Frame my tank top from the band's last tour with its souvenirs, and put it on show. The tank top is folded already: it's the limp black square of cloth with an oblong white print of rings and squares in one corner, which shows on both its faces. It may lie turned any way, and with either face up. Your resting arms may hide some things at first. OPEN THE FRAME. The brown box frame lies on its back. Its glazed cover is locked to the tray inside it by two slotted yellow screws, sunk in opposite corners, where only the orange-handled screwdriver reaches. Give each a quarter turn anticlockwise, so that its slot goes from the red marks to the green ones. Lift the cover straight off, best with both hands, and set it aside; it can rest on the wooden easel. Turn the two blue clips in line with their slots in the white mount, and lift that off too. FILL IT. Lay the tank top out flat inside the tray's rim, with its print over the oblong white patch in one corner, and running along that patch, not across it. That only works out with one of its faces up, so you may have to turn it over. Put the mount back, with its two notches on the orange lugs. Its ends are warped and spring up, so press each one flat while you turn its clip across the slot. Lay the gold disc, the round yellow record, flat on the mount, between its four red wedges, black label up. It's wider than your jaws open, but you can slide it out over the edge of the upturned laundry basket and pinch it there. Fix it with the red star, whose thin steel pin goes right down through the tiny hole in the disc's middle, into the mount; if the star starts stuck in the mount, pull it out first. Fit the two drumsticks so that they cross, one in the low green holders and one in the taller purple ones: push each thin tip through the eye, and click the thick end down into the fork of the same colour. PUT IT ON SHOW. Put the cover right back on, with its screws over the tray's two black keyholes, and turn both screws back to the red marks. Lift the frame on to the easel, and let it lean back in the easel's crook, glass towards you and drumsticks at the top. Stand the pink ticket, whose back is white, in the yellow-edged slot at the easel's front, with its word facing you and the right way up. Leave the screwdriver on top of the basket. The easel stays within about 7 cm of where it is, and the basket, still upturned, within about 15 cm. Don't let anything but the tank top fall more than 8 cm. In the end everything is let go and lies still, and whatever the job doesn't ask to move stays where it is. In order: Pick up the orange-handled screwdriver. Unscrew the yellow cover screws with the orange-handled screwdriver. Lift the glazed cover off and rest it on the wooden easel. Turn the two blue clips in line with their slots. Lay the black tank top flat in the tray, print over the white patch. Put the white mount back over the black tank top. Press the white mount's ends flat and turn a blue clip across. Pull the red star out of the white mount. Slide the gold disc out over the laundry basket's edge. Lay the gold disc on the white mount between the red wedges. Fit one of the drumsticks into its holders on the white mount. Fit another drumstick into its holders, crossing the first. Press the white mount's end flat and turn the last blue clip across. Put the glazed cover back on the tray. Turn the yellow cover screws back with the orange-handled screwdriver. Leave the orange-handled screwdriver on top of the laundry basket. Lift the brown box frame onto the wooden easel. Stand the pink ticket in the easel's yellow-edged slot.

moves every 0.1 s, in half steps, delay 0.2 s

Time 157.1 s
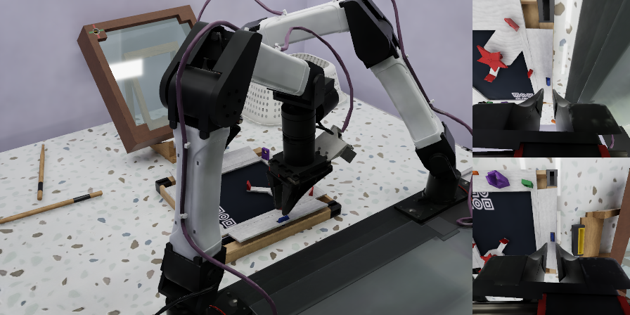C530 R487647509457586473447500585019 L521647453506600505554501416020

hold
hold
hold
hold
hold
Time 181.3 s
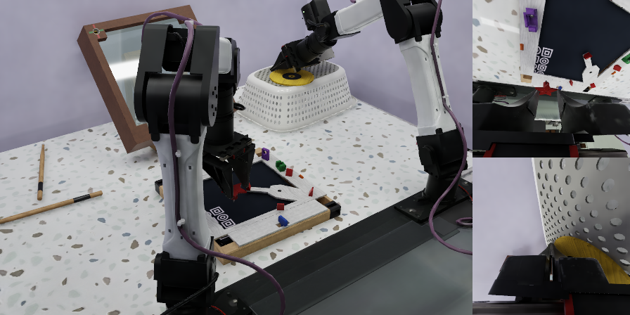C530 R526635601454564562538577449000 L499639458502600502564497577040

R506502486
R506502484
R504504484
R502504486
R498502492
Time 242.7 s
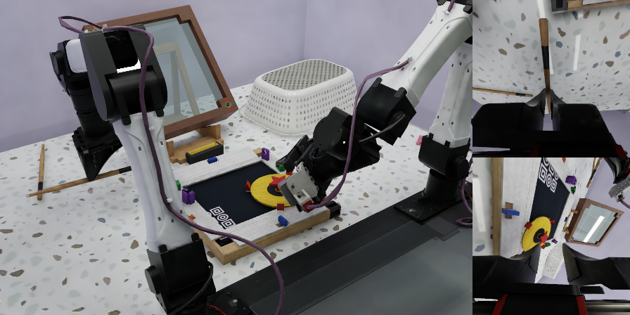C530 R522639471427559534447419526050 L430645481512599508545502411009

L576512514
L588512516498496496491
L574512516
L576512514498498496491
L576514510
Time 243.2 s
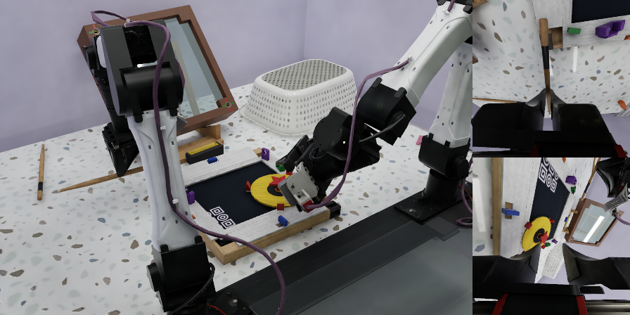C530 R522639471427559534447419526050 L445644484513599508542501409009

L588514510498496496491
L574514510
L576512512
L576514512498496498491
L586514514
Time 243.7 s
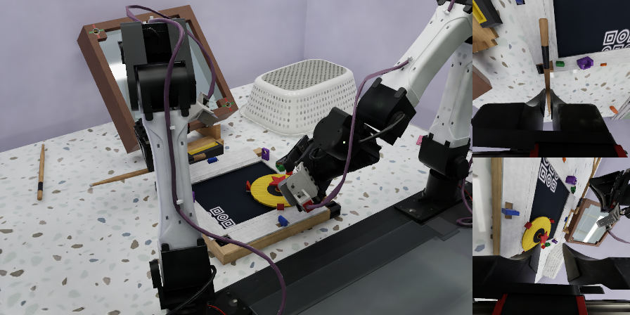C530 R522639471427559534447419526050 L458643486514599507540501408009

L572514512498498498491
L572512512
L572512514498496498491
L584510518
L570510520
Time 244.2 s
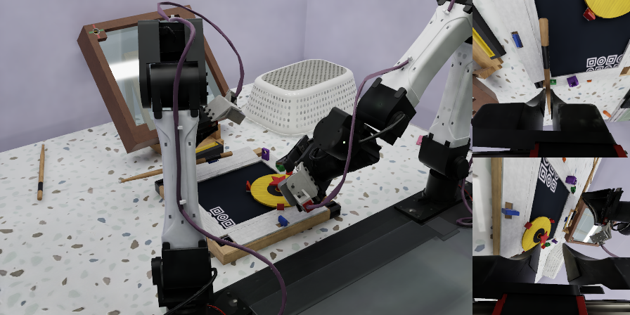C530 R522639471427559534447419526050 L472643488515599506539500408009

L574510524500498498491
L572514524
L584516526496498498491
L570524520494498498491
L572532520494500498491
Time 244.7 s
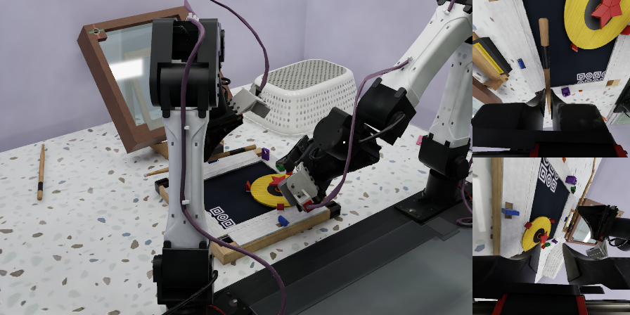C530 R522639471427559534447419526050 L486639491517598509536503407009

L570534520494500500491
L574532526496500500491
L576530528498502500491
L562542520
L542552514494498500491
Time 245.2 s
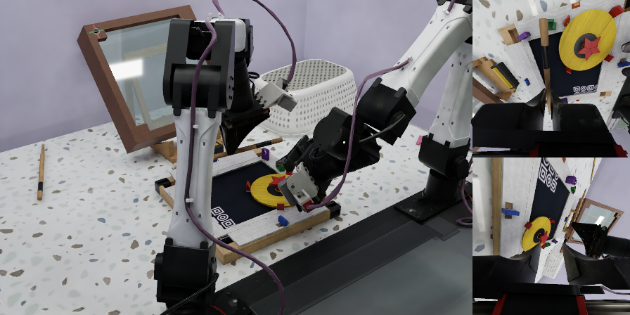C530 R522639471427559534447419526050 L500639495519598511532504405009

L528558514494498502491
L514558512494498502491
L506556508
L500556504494498502491
L496558500494498502491
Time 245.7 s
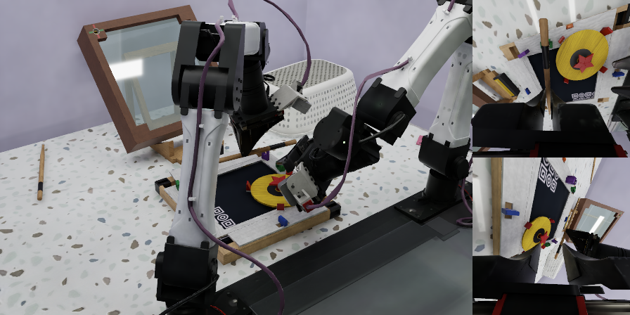C530 R522639471427559534447419526050 L505641496519598510531504405009

L490556496492496502491
L488550496492496502491
L490544498494496502491
L492538500
L496538500
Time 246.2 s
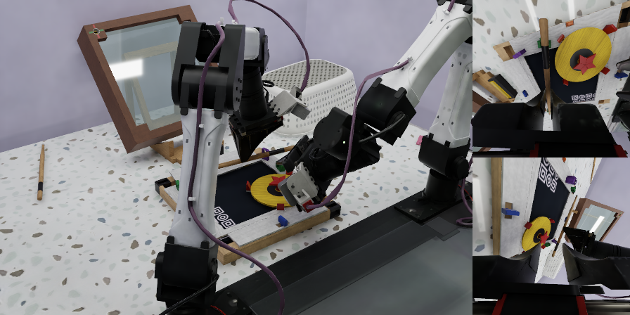C530 R522639471427559534447419526050 L504644495519598508532502405009

L498534502
L500532502
L500532502
L500532502
L500530502
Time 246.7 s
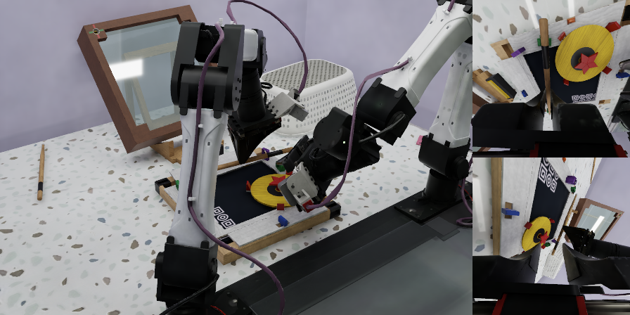C530 R522639471427559534447419526050 L503645495519598508532502405009

L500524502
L498522500
L498516498
L498508498
hold
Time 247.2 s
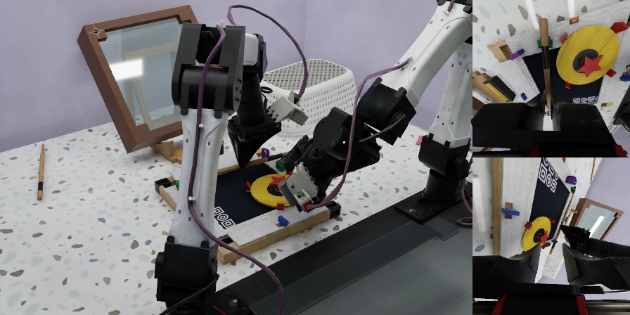C530 R522639471427559534447419526050 L503648495518598508532501405009

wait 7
L494500500
L490502500
L486504498
L486504498
L490504496
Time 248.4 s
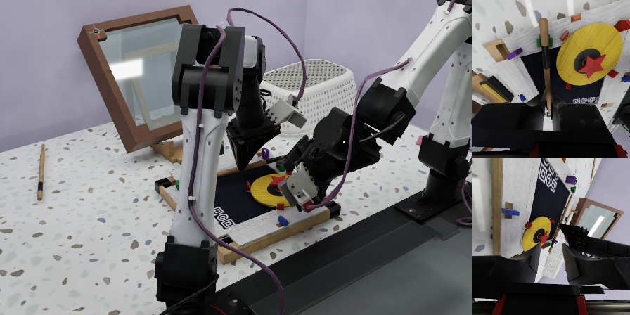C530 R522639471427559534447419526050 L502649495518598507533500406009

L496504496
L498504496
L500504496
L500504496
L500502496
hold
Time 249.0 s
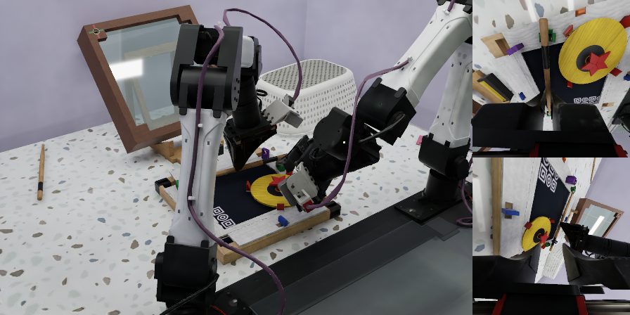C530 R522639471427559534447419526050 L501649495518598506534500406009

L502496502
L502494502
L502494502
L500494500
L500494500
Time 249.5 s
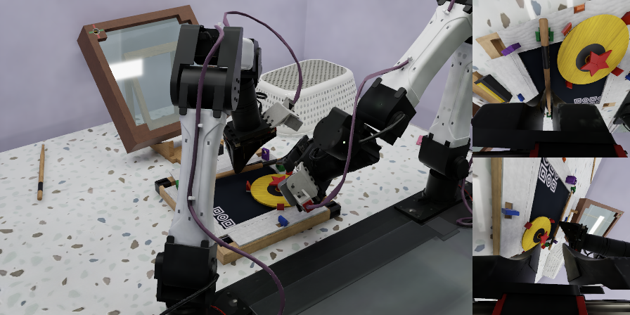C530 R522639471427559534447419526050 L501650495518598506533500406009

L500494500
L500492502
L500492502
L498490502
L498486502
L496488502
L496492502
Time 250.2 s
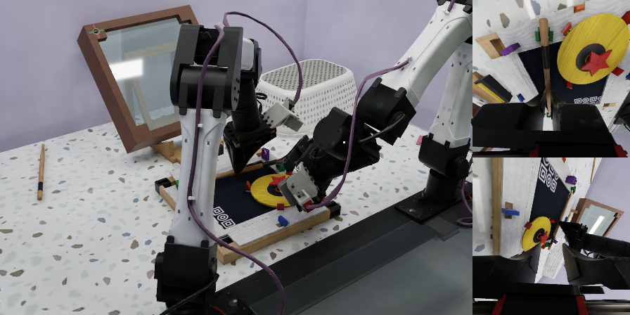C530 R522639471427559534447419526050 L501650494518598506533500405009

L492494500
L490494500
L488496498
L488496496
L486498494
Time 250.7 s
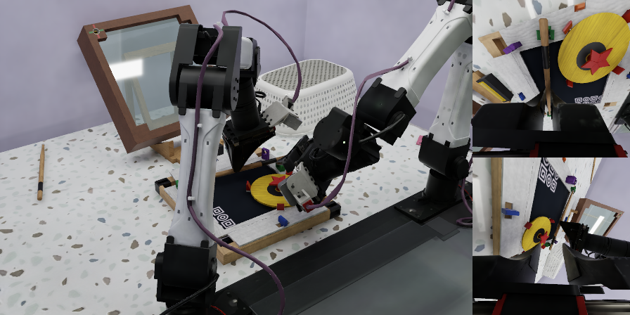C530 R522639471427559534447419526050 L500650495518598507532501405009

L482500494
L482500494
L486500496
L492500498
L496498498
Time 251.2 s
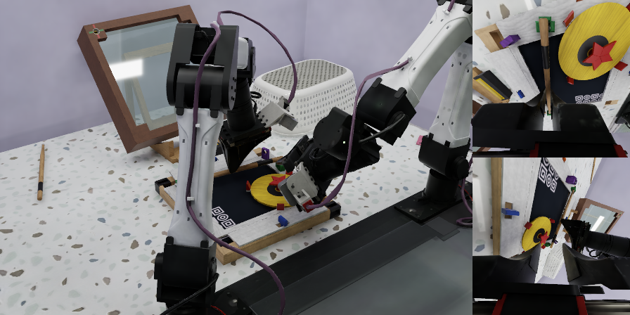C530 R522639471427559534447419526050 L498650494518598507533500406009

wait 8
L498504498498502502491
L496506496
L496508496498502506491
L496510496498502508491
L498510500498500510491
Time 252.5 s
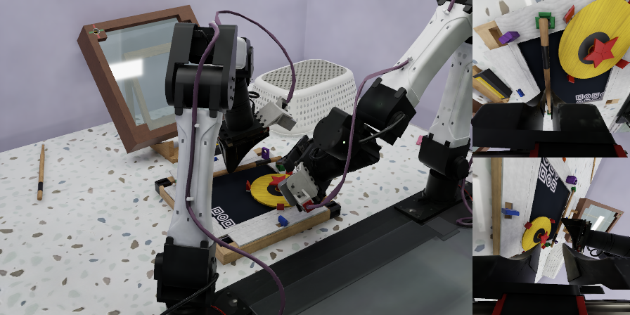C530 R522639471427559534447419526050 L497650493518598506532500405009

L498512502498500510491
L500516500496500510491
L502520500496500510491
L502522496496500510491
L502526496496500510491
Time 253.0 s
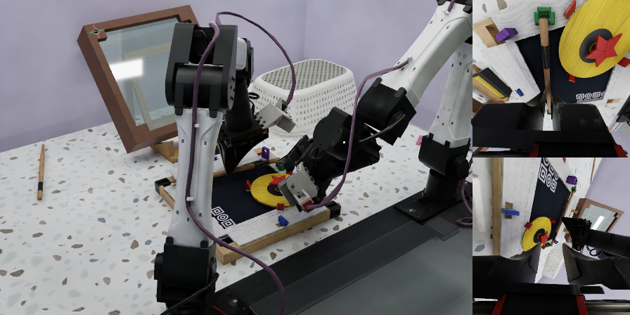C530 R522639471427559534447419526050 L496650493516599507532501405009

L500530490496500510491
L500532486494498508491
L500528486494498508491
L502522486494498506491
L504520482492500504492
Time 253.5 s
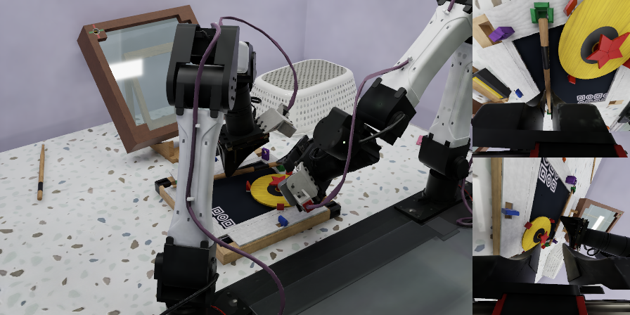C530 R522639471427559534447419526050 L496652493512599507532503405009

L504518478490500502492
L508510488492500500492
L510502498492498500491
L512500504494498500491
L514498512
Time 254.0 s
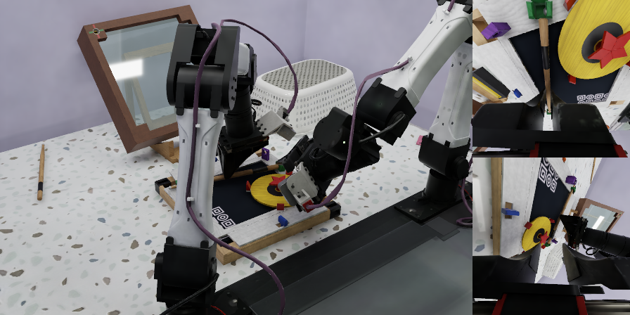C530 R522639471427559534447419526050 L495652493511599507531503405009

L514502510
L514510506
L514516504
L512518506
L512518506
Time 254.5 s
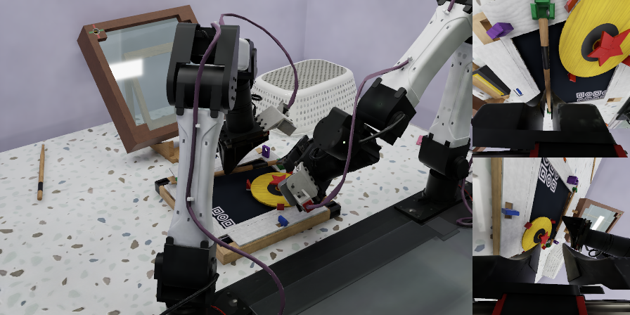C530 R522639471427559534447419526050 L495650493511599507532503405009

L512518506
L512516504
L510512504
L508504502
L506500502
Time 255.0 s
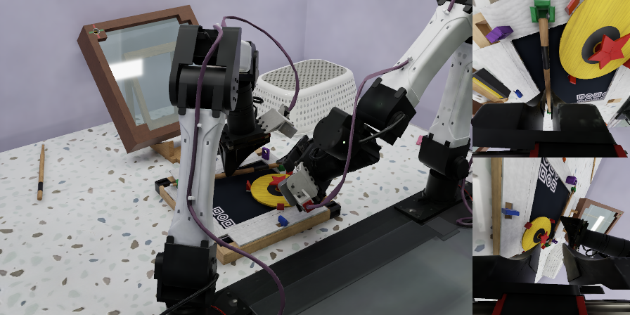C530 R522639471427559534447419526050 L496652493510599504532501405009

L504500502
L504500502
L504500502
L504500502
L504500502
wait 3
L502504502
L502506502500502502491
L504506502
L506506500
L504506500
L504506500
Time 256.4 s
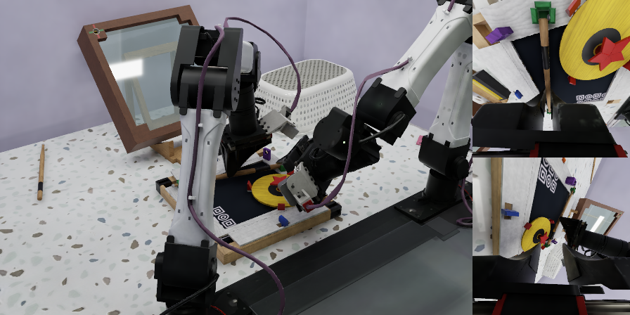C530 R522639471427559534447419526050 L497652494510599504532500405009

L500504496
L494504494
L494504494
L494504494
L492504494
L492504494
L494504494
L494504494
L494504494
L494504494
L494504494
L494504494
L494504494
L494504494
L494504494
L494504494
L496502494
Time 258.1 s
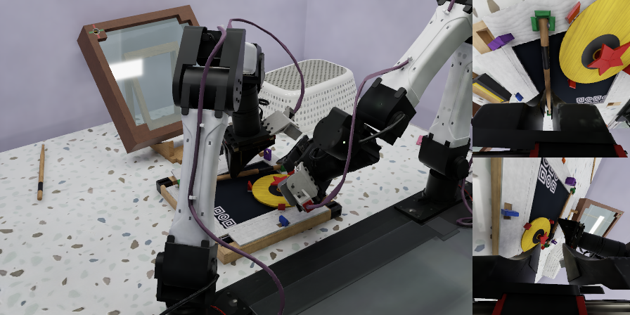C530 R522639471427559534447419526050 L499653494510599505531501405009

L496502494
L496504494
L496502494
L496504494
L498502494
L498502494
L498502494
L498502498
L500500500500500500491
L498500494496500500515
L496500486494500502515
L496476490496500500514
L500446502
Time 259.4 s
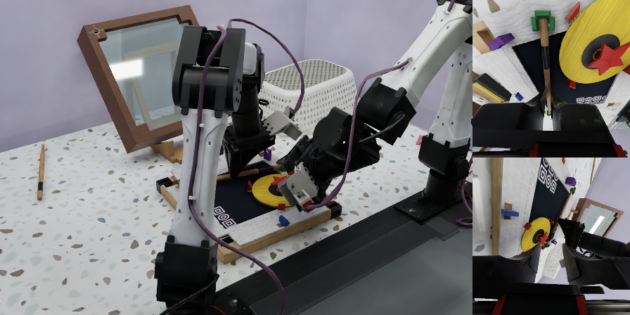C530 R522639471427559534447419526050 L498653493510599504531500405022

L490422524512494496511
L480404538522488492510
L452422538526478490507
R498500498500498502500 L428432532528470488500
R498500496 L432440528528470488500
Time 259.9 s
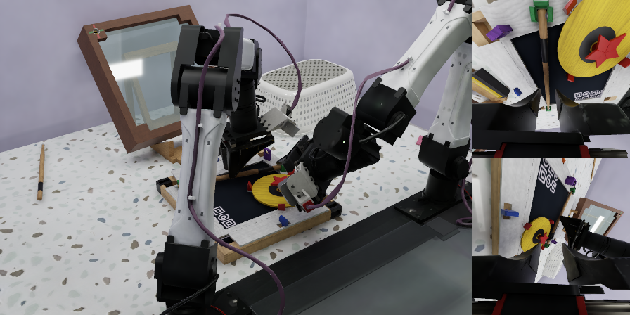C530 R522639471427559534447419526050 L495649493510599503535500406033

R496500496500494502510 L430452524528470488500
R496500494500490500510 L434460528530470486500
R496500494500490500507 L446464530530474486500
R498502494498488500500 L440460534532472486500
R500504494498488500500 L432456540534468488500
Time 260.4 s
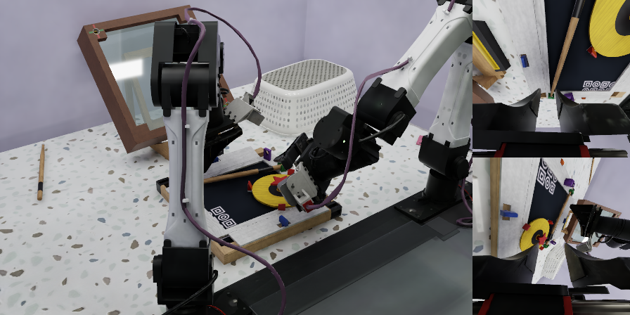C530 R521638471426558533447419524059 L479647492511599511552504414033

R500504494498488500500 L440456540532472488500
R502502496496490500500 L434456540534470490500
R502502498496490502500 L430456540534470490500
R504502498496492502500 L438456538532472490500
R504502498496494502500 L430454540534470490500
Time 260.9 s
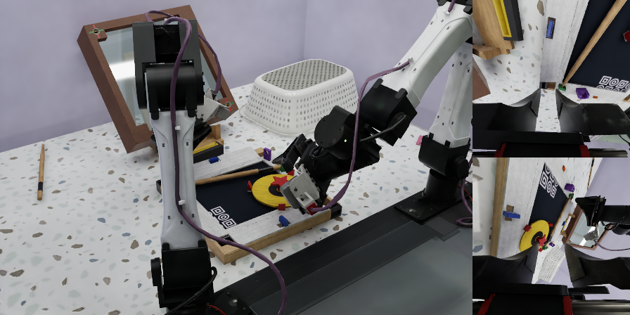C530 R521638470425559530445419520059 L465648492512597521568507427033

R502502498496496502500 L426454542536470490500
R502502498496496502500 L434454540534472492500
L428452544534470494500
L424452548536470494500
L432454548534472494500
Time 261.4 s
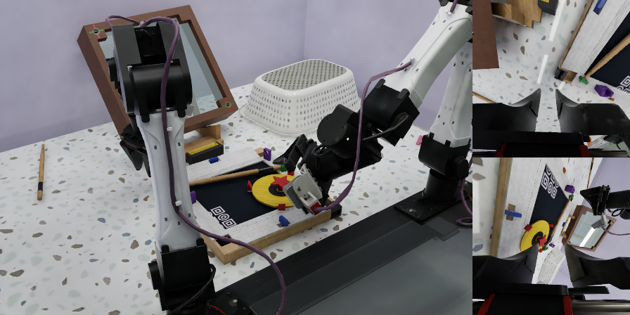C530 R521639470424558527445419520059 L448648492511594532583509445033

L426458552534470494500
L418462556534468494500
L424466558532472494500
L416472566532470494500
L410472574532470494500
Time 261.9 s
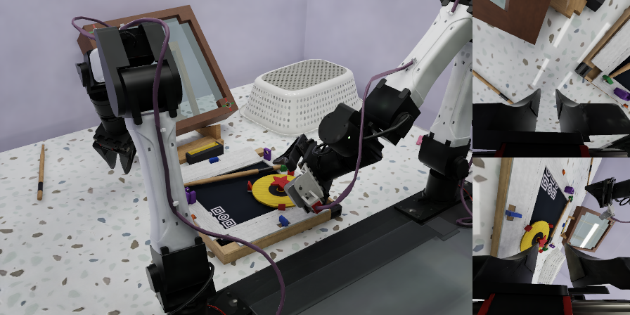C530 R521639470423558526445419520059 L435648493506590542593510464033

L414468576532472496500
L410466578532470496500
L408466578532468498500
L414466576532470498500
L408470576532468498500
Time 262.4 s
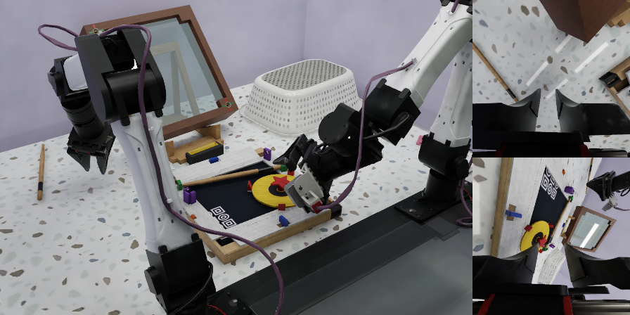C530 R521639470423558526445419520059 L421651499501587549598508483033

L404470574532468496500
L408466574532470498500
L404466574532468498500
L408466570532468498500
L410464572530470500500
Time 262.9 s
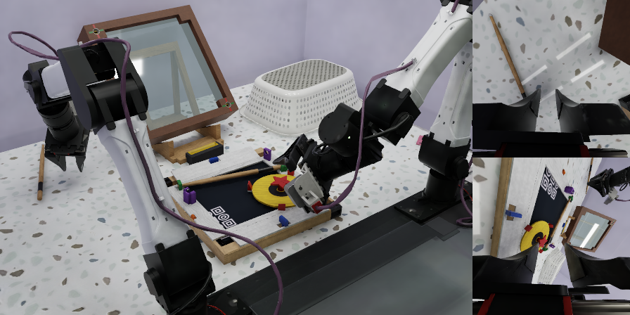C530 R521639470423558526445419520059 L408654504495584554600504502033

L432462560528480502500
L438460556526484504500
L446456552524488506500
L442454556524490508500
L444456552524490508500
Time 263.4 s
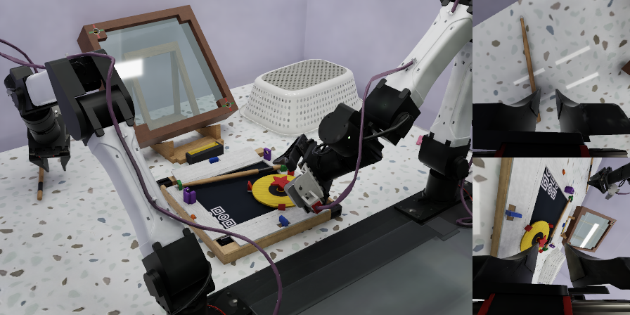C530 R521639470423558526445419520059 L397656509489581558598500519033

L450458544522492508500
L456460540520494508500
L458456542520494510500
L458454544520494510500
L458454542520494510500
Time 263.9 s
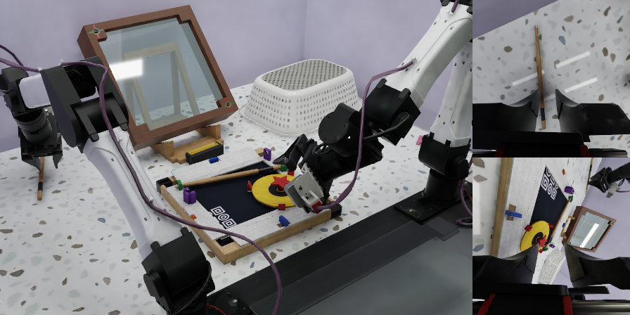C530 R521639470423558526445419520059 L391657512486579560597499524033

L460456540520496510500
L464458534518496510500
L468458532516498510500
L472456532516498510500
L472454532518498510500
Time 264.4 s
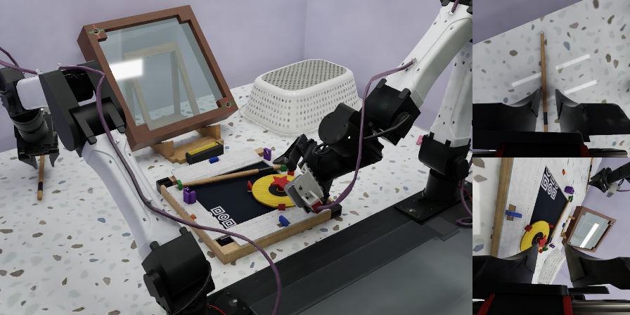C530 R521639470423558526445419520059 L389657514485578561597499525033

L476454530516500510500
L476456530516500510500
L476458528516500510500
L482468522512500508500
L492484512508500504500
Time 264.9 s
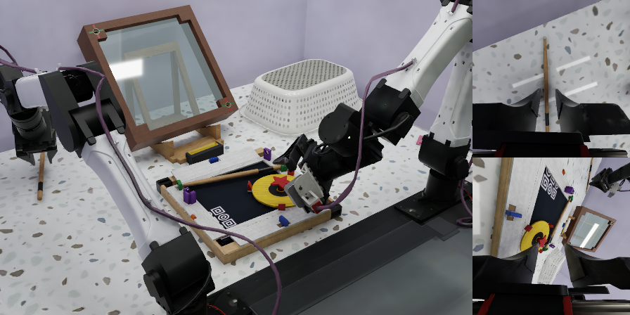C530 R521639470423558526445419520059 L387653516482575564597501526033

L498494506
hold
hold
L504502498
L504504498
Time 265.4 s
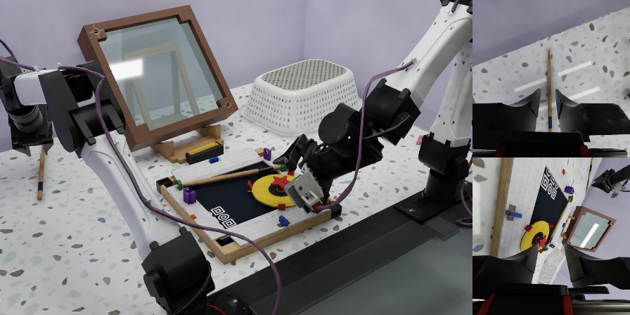C530 R521639470423558526445419520059 L385651518481572567596502526033

L502504498
L502504496
L502504496
L504504498
L502504498
L502504496
L502520498498500498495
L502538500500500500495
L500544500
L500544500
L498532502500500500500
L496526504
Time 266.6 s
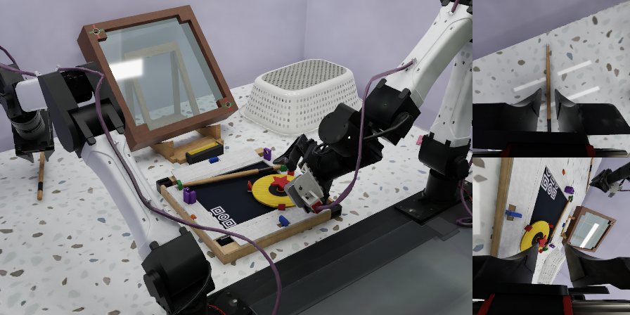C530 R521639470423558526445419520059 L386656517481573566597501526029

L498524502
L500524500
L502520500
L500518500
L500516500
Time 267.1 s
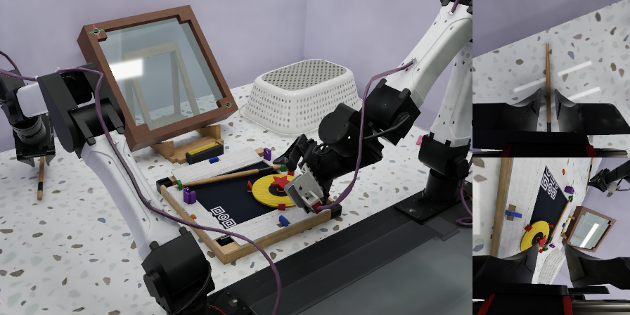C530 R521639470423558526445419520059 L386658517481572567597501526029

L502516500
L502516498498500498471
L502510498498500498471
L500504500498500500483
L500502500498500500491
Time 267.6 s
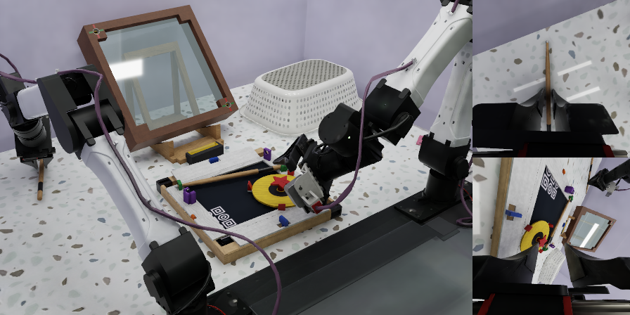C530 R521639470423558526445419520059 L386659517481572566597501526013

L500502500498500500491
L500502500498500500491
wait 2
L502506494496500498491
L506510488494500496491
L508488488494500496491
L510468488494500496491
L506444494496500498492
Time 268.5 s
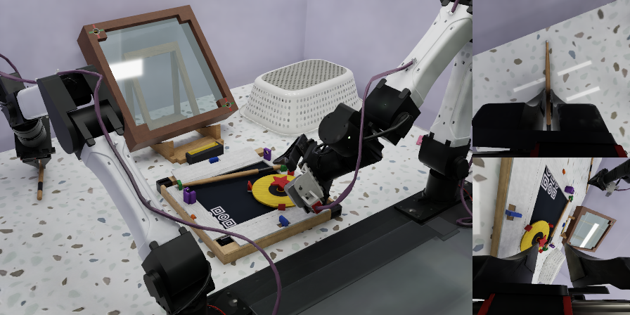C530 R521639470423558526445419520059 L386659518481572566597501526009

L498420502502500502492
L492426506504500504491
L494444502
L500466498
L504478496
